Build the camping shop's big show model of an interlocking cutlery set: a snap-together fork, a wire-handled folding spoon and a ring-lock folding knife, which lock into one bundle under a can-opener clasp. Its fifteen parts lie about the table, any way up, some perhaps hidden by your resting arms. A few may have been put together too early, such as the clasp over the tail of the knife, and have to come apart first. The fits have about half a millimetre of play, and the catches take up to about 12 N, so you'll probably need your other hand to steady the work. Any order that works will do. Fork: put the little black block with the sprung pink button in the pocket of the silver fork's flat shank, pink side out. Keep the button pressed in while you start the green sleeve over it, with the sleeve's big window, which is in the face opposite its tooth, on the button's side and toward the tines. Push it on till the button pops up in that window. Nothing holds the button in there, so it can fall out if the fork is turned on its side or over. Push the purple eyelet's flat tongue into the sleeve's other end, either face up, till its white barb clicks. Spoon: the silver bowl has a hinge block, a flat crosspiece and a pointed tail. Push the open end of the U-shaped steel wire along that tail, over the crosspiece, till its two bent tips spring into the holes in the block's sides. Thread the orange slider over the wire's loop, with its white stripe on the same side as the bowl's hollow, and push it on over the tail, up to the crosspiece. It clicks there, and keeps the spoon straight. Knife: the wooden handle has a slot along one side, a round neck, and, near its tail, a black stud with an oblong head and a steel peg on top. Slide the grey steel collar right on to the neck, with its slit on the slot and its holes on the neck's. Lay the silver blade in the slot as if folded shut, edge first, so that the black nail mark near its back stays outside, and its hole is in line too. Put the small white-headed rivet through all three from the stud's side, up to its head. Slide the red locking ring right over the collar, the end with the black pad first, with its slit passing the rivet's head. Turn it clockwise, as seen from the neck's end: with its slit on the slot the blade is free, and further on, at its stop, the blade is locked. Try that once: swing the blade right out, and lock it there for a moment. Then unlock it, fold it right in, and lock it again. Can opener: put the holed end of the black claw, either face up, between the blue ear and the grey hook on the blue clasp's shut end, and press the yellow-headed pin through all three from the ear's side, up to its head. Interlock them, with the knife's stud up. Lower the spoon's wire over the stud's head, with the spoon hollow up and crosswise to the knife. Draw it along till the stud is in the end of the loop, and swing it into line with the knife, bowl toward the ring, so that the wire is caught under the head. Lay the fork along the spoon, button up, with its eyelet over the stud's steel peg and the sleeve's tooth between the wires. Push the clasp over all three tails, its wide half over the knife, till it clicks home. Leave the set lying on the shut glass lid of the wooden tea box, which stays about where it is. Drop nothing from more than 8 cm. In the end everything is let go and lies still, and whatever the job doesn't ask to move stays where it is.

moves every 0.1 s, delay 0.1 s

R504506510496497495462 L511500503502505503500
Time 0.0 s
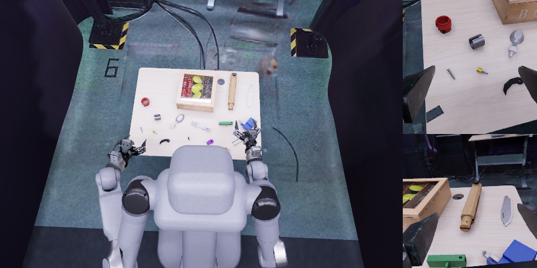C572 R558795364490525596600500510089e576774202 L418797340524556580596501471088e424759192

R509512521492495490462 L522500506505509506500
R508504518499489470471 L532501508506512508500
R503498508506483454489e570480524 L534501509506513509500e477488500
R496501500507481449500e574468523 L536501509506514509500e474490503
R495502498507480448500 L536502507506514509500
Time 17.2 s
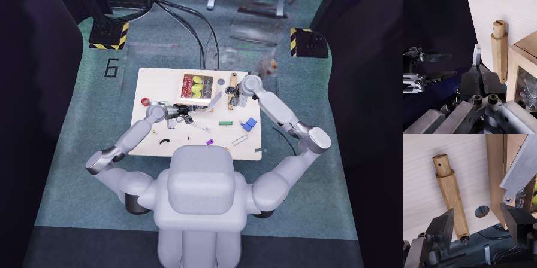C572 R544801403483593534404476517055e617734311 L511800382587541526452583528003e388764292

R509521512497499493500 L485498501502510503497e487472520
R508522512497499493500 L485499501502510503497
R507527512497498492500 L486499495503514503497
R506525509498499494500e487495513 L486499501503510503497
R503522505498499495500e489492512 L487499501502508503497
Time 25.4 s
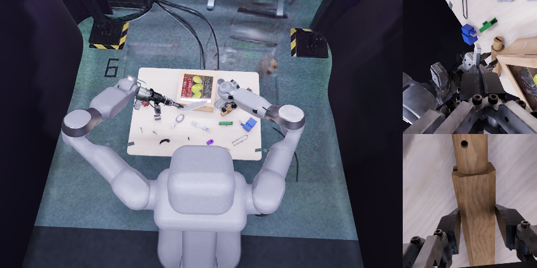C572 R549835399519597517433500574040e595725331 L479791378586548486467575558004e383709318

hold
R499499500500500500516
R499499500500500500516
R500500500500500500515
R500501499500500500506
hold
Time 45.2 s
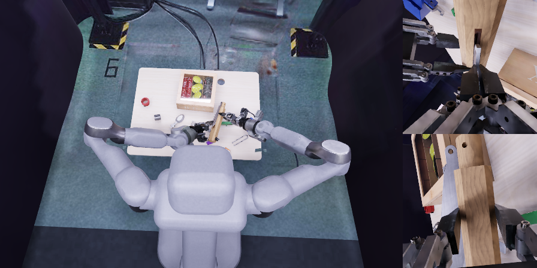C572 R530819381432554550554583484040e632723292 L520813367559560554420555526004e392732323

L503506499
L503506499
L502504499
L501503500
L501504500
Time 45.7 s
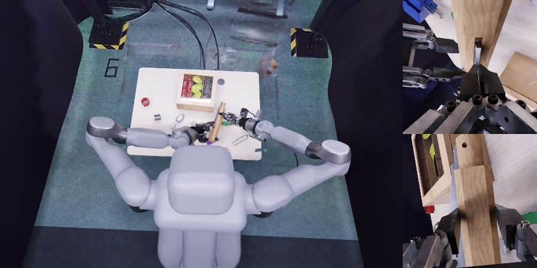C572 R529819381432554550554583484040e632723292 L521815367559560554420555526004e393734324

L502504500
L502504500
L501503500
hold
hold
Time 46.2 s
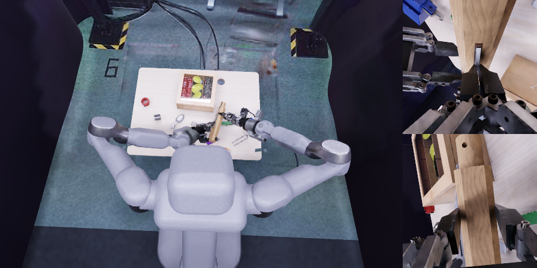C572 R530819381432554550554583484040e632723292 L522816367559560554420555526004e394735324

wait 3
L499501500500500500514
L499501500500500500510
L500500499500500500508
L501498499
L501498499
L501498499
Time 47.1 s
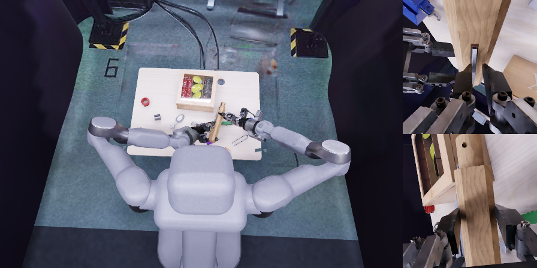C572 R529819381432554549554583484040e632723292 L522817367558560554420554525013e392734323

L502498498
L501498498
L501498499
L493491492499499500500
L485483484498498499500
L477482483493493496500
L471485486490489494500
L482487493494492495500
R499494498501496498490 L481491495493492494500e481500476
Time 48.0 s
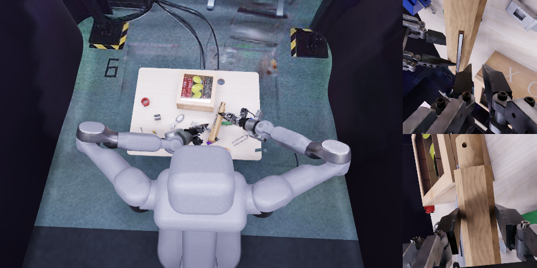C572 R529819381432554549554583484040e632723292 L510812363555564555420559511013e384731316

R498488497501492497490 L473492496490489493500e477499468
R498489499501494498490 L478493499493492495500
R498490497502493498490 L481493499494493495500
R496490491501490497490 L472495500491489494500
R497491495501493498490 L478495501493491496500
